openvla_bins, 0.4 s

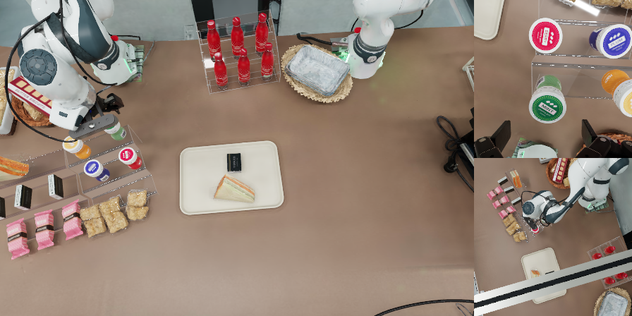R -417 -128 928, -7 16 99, -90 42 -13, 89. Camera 1054, -5 -38 -92

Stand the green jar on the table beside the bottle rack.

129 138 145 128 128 128 255
